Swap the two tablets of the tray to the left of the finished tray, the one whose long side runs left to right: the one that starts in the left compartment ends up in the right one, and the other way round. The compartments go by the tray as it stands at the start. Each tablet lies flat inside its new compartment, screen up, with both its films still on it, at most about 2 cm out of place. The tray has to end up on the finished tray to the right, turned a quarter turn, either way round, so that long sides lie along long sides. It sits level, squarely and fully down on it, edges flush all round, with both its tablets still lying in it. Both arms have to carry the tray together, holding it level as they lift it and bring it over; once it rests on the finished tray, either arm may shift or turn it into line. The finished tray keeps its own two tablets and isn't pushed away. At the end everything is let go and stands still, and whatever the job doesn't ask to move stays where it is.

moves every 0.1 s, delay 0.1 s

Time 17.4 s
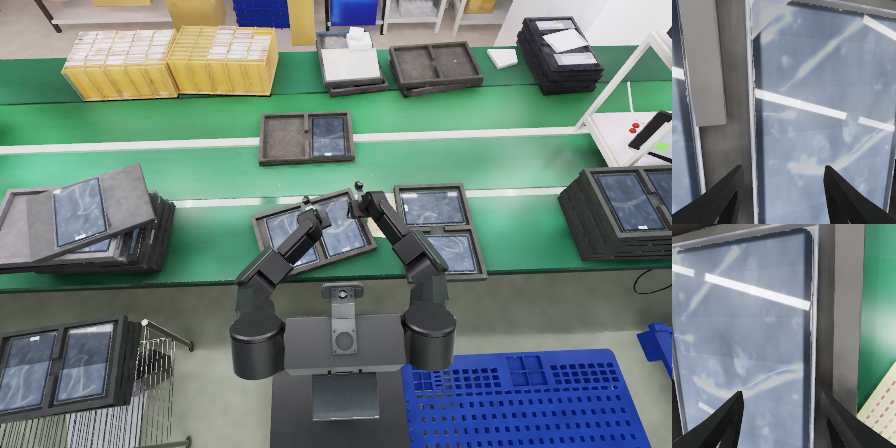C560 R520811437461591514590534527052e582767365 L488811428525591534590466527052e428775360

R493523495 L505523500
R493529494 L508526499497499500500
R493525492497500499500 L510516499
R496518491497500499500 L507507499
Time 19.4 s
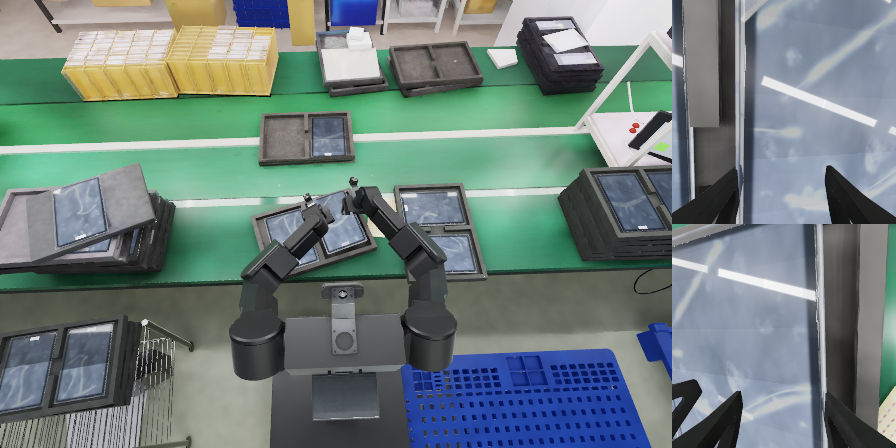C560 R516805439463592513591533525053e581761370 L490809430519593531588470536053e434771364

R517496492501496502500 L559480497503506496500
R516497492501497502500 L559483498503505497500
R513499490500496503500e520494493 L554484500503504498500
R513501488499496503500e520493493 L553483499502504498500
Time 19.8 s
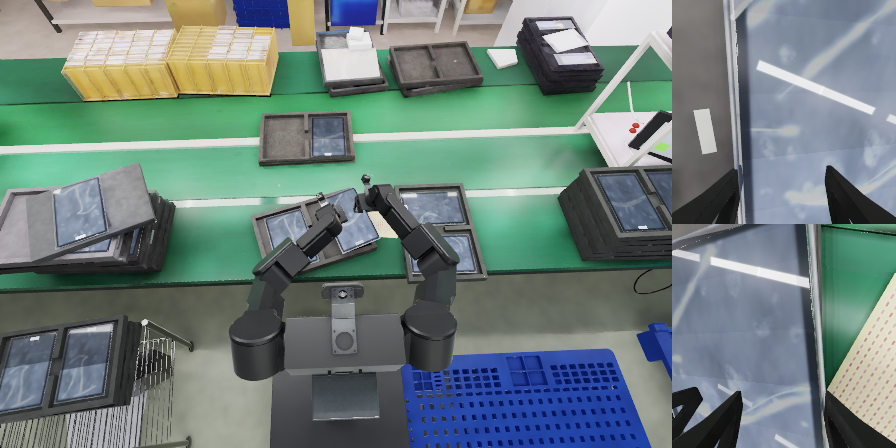C560 R528803439463592515591533525053e590759367 L504807429520592532588468535054e443771367

R513504489500495500500 L551484500503505498500
R508504493501496501500 L548487501503505498500
R498511494501496502500 L534497502503504498500
R491518494500496503500 L524504502502504498500
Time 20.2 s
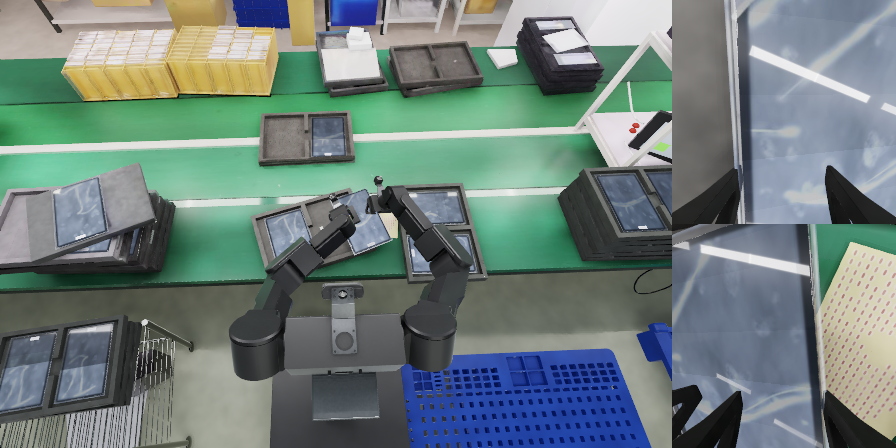C560 R539804438464592515591531526054e598756364 L515808429520592533589469534054e453771367

R490525490498496503500 L515510498501503497500
R494528488497497502500e498506497 L511512495500503497500
R500520491498498501500e501502498 L505508494500502497500
R507512494 L498503496500502498500
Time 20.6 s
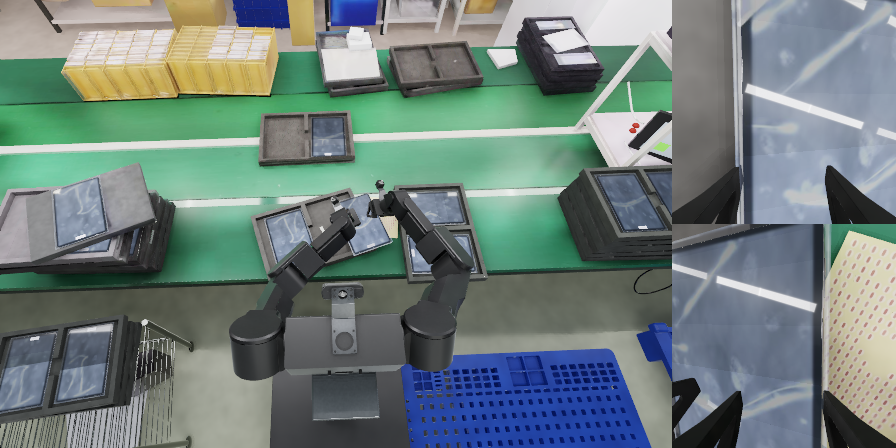C560 R540811437461591515590534528054e599757363 L515814429521592534589468532054e453774365

R513499498 L492491495
R518489501 L486482494
R513479502 L477472495
R503469504 L474465495503502500500
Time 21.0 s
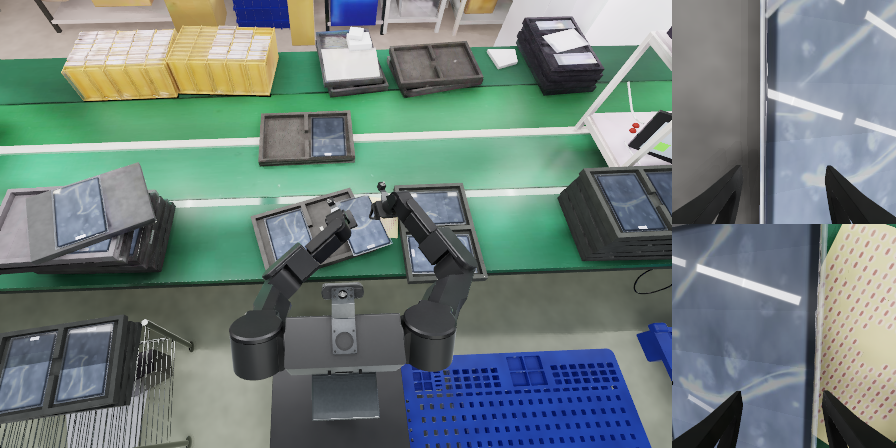C560 R544810435462592512589534529054e601756362 L511812425523592531589467533054e448774364

R478476500 L470470500505502500500
R463490496 L469481501504501500500
R456501491e483503511 L468494496
R464501492500497501500e487500509 L480496497
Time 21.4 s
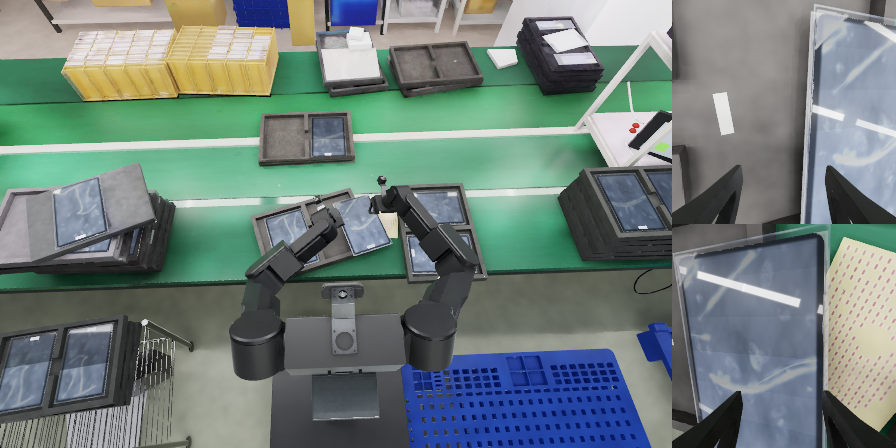C560 R539802436462591514590534527054e601754364 L498804424523591534589466531054e435772364

R468502491499497500500 L480499495
R466500494 L476501492
R455499493 L467500492
R462499493501496501500 L474501496
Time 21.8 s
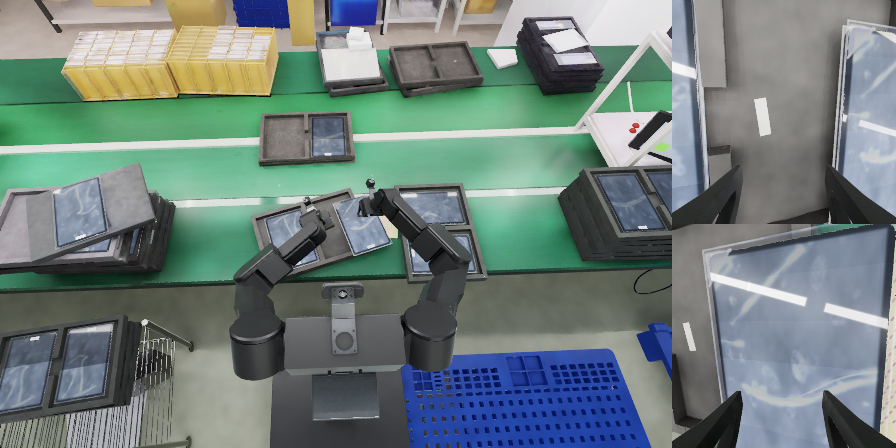C560 R528803434461591512590535526054e596755367 L488803422522591534589467531054e426772361

R467500493501497500500 L479499495
R467501493 L479498493
R459501491 L467500492
R463499491501496501500 L473501496
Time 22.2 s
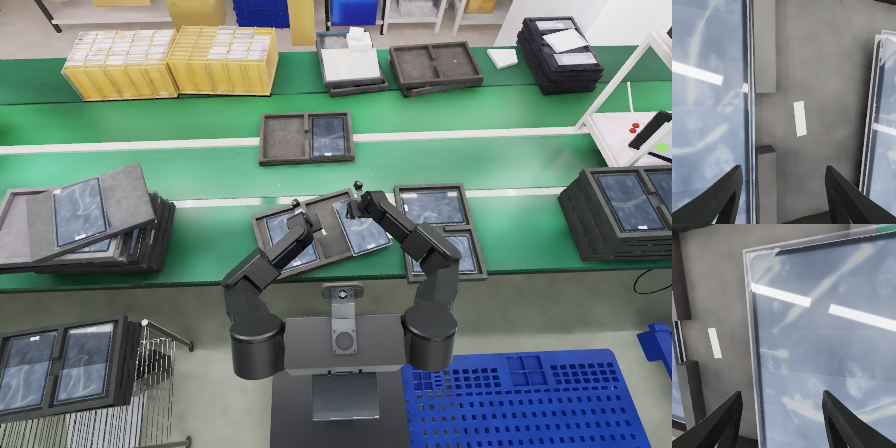C560 R516804431462592513590534526054e589757369 L477803420523591534589466530054e416772357

R467499492500497501500 L478500495
R468501494e479499509 L480498493
R460502493e473499511 L467500492
R466500493 L473501496
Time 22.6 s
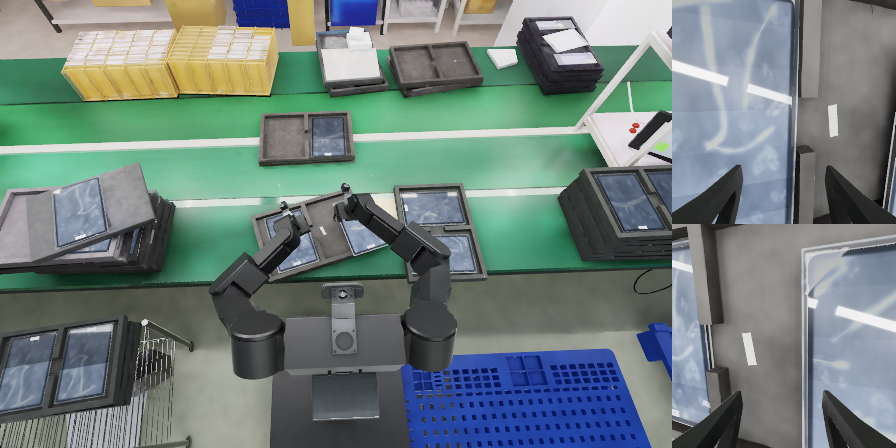C560 R504803429461591513590534528054e581758372 L466804417523591534589466530054e408771351

R471502494 L478500496
R471504495 L478499494
R462504493 L466501492
R468502494 L472501495
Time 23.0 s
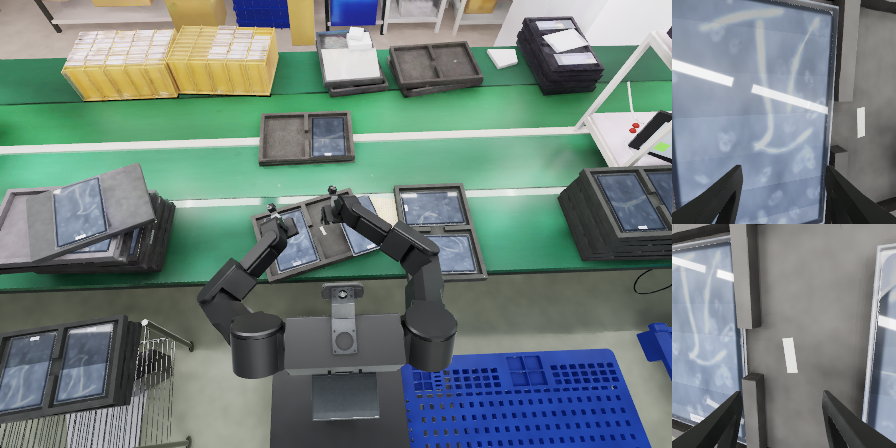C560 R492803426460591512589535528054e572758375 L455804415523591534589466530054e400770345

R473503495 L479500496
R478505498 L483499495e484493488
R475505497 L476502494e481491485
R472502494 L474501497
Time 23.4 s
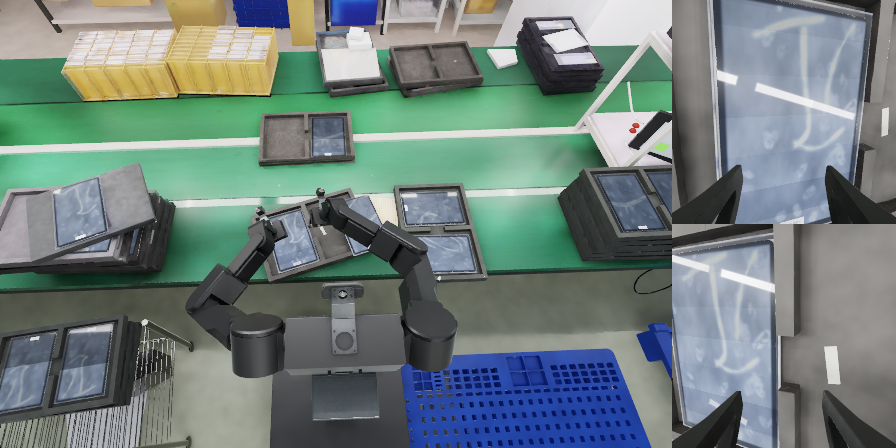C560 R481803424460591512589536529054e564759376 L446804413523591534589466531054e393769339

R482503498 L487500498
R491508500 L496506498
R495512500 L499509499
R495513499 L500511499
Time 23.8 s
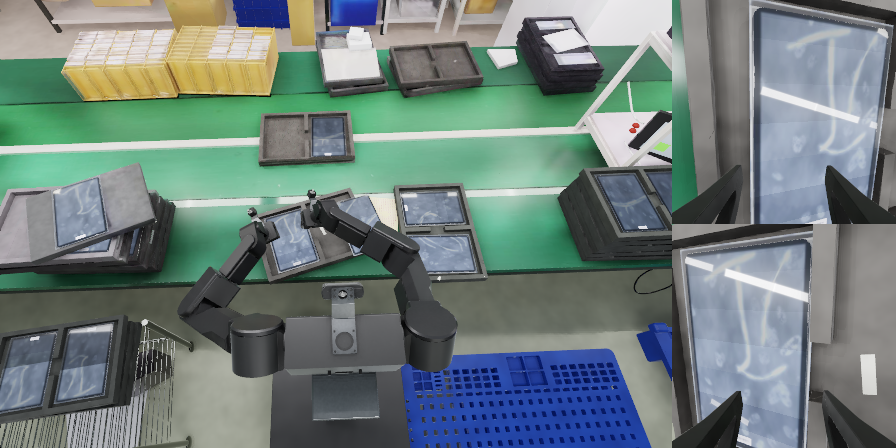C560 R475804423459591512589536529054e558759377 L440805412522591535589466530054e389767335

R495514497 L501510500
R495514496 L500510501
R495515495 L500511501
R495517494 L501511501
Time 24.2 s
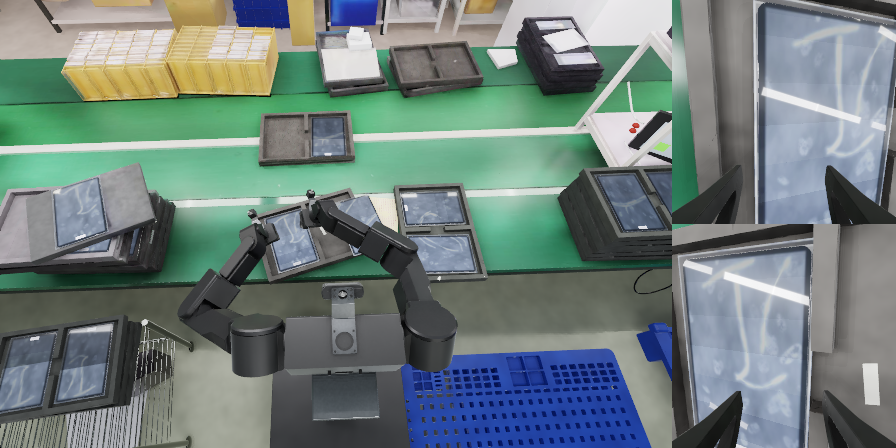C560 R474805424460591513589535530054e557759377 L440807412522591535590467530054e389768334

R496515494 L503509500
R497512494 L504506500
R498509495 L505504501
R498508495 L504504501
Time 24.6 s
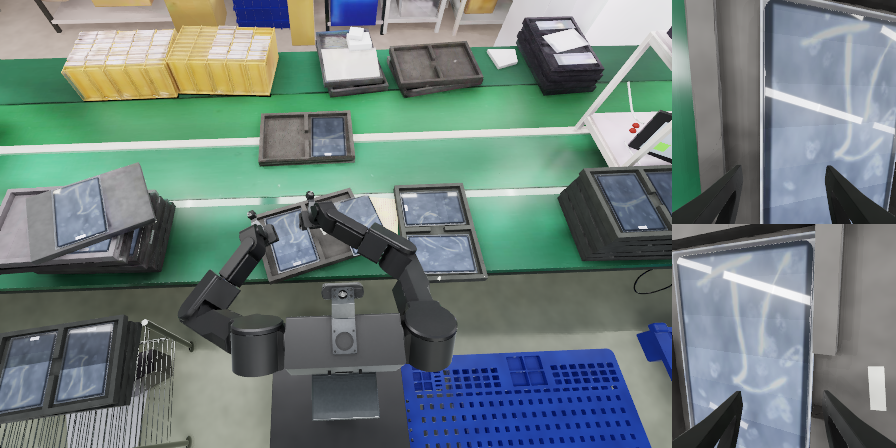C560 R473807424460591513589535529054e556760376 L439809412522591535590467530054e389768333

R497508495 L504504501
R497508495 L505503501
R498507495 L504502501
R500504498 L501501500
L500501500
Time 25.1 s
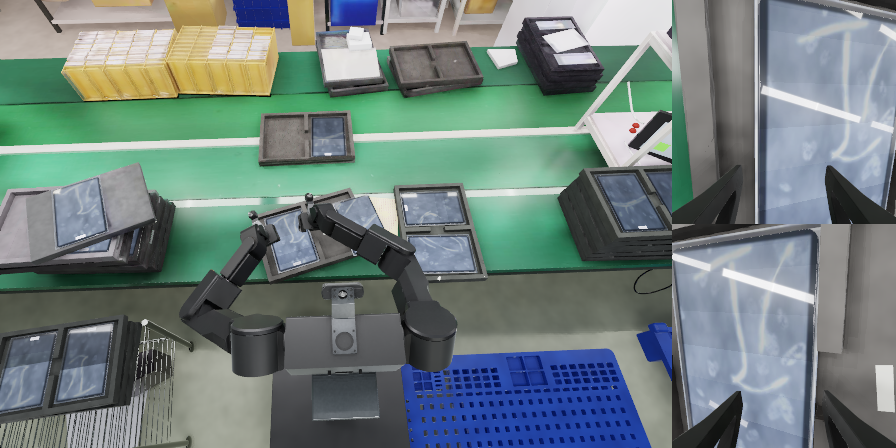C560 R472809423460591512589535529054e555761376 L440810412523591534589466531054e390769334

hold
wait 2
R498505500501501500500 L502504504500501499500
R496509500500502500500 L503509507501503500500
R495515496 L503514506
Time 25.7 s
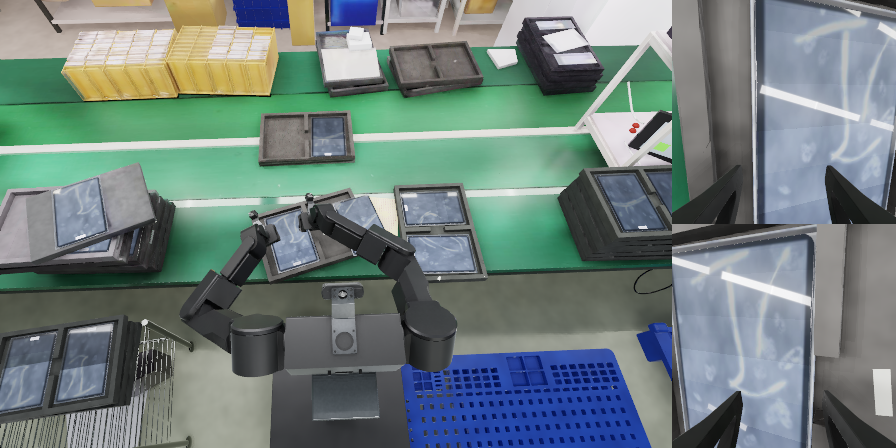C560 R472810423460591513589535529054e554761375 L441811413524591534589466529054e390769334

R496517497 L502517502
R497520498 L504521500
R496522498 L505524498
R497514497 L504515498
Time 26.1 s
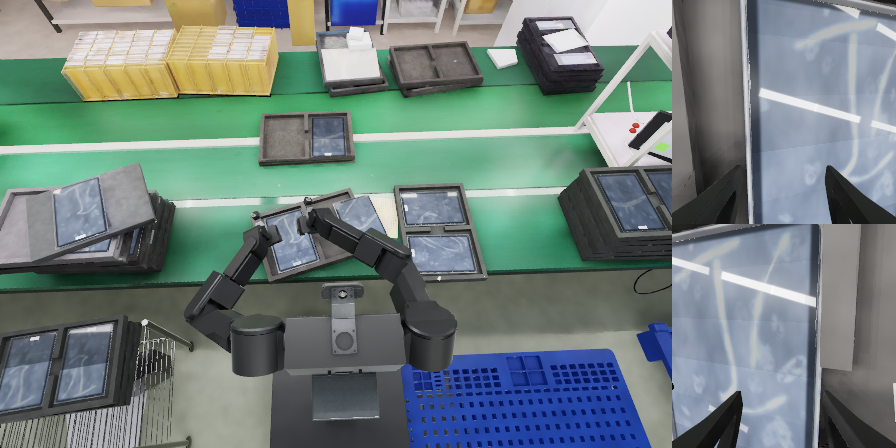C560 R470816423460591513589535528054e552764374 L442817415524590535590465528054e392771334

R500506498 L501507498
R497501499 L503502500
R494501498 L507501502
R489500495 L511501502
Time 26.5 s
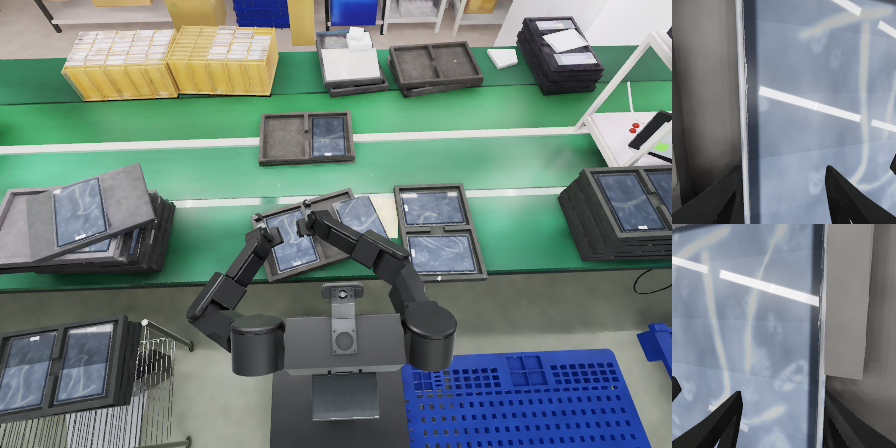C560 R469819422461591513590535528054e550765373 L443819415524591534589466529054e394773334

R484499493 L516501501
R484498492 L515502500
R484497492 L514501500
R480492493500497501500 L513496501499502499500
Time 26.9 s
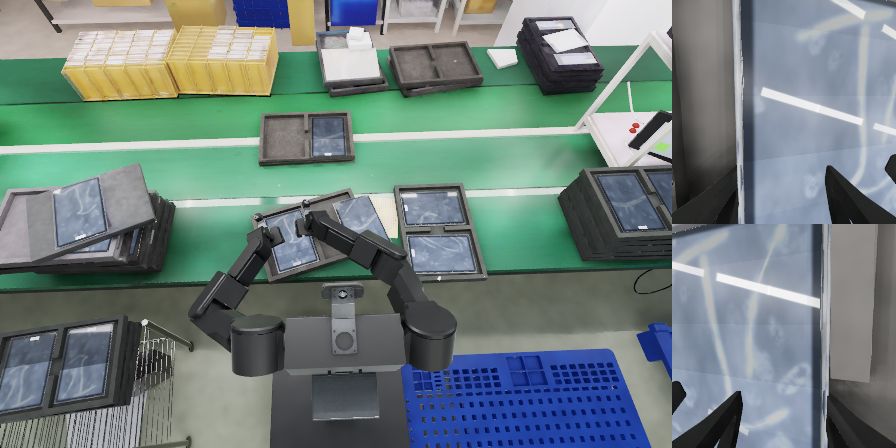C560 R468819422463592514591533526054e548765373 L443819415522591535589467530054e395773335

R476486493500496501500 L513492503
R473480492501496502500 L514486505500501499500
R471474492501495503500 L514480505
R473467491501495504500e491485508 L516471506503503498500
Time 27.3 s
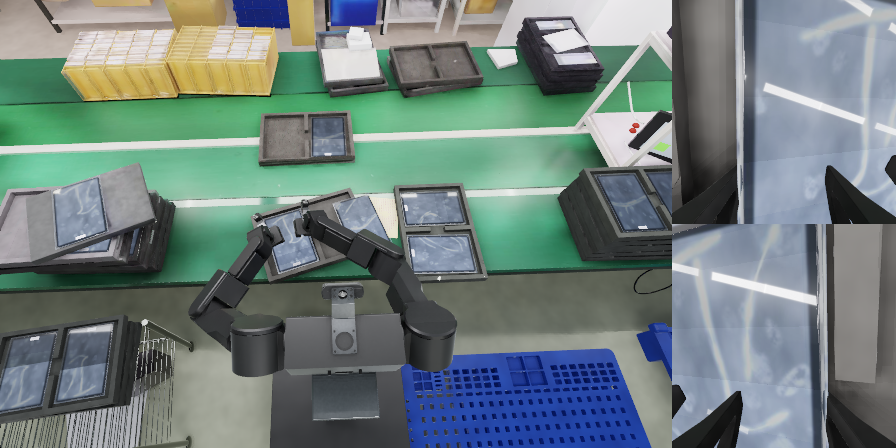C560 R468819422465593513592531524054e547763374 L442819414520593531588469535054e395772336

R475458494503495504500 L517461508505504498500
R481454496504493505500 L523457510507505498500
R488457496503494505500 L531459511507506498500
R500469498502495505500 L543469511505507497500
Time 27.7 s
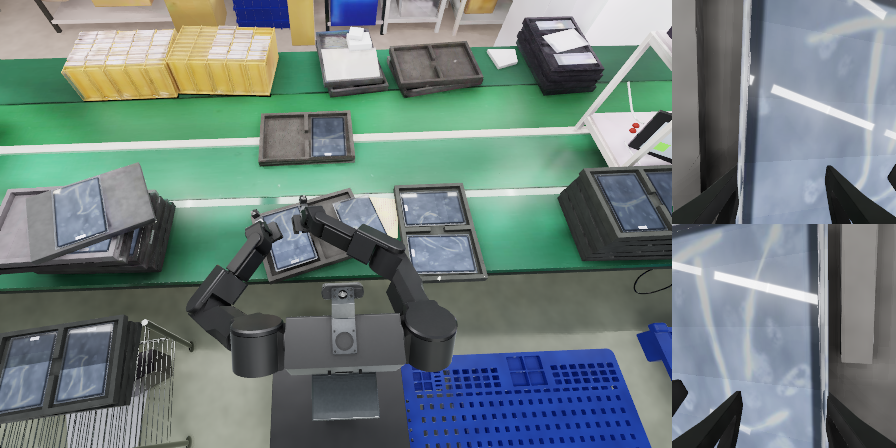C560 R468810422466593513592530524054e549759377 L442811415519593531588470537054e395770340

R508477501502495505500 L551477513505506497500
R513482503502495505500 L557482513504506497500
R511482503502495505500 L555485512504506497500
R508480501502495505500 L551485513504505497500
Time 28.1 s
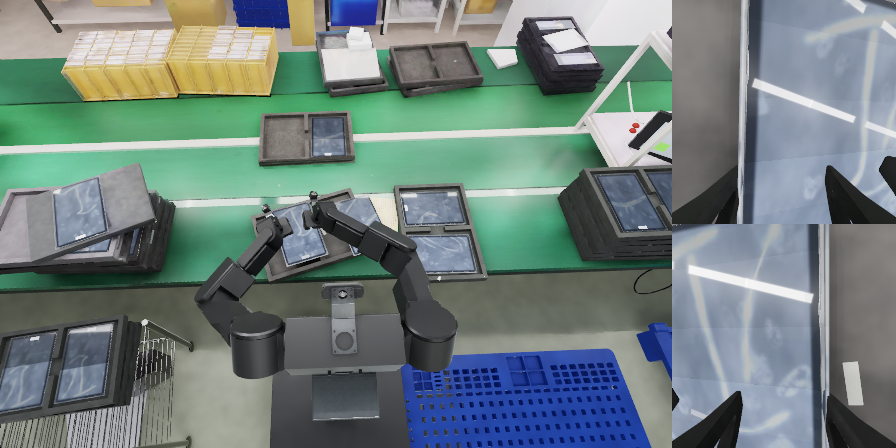C560 R479810426467593513592530524054e557758377 L453809418519593532588469535054e400770346

R507480501502495505500 L550486513503504497500
R506482502502495506500 L549486513503505497500
R505484502502495505500 L547487513504505498500
R496491499502495505500 L536492510504504498500
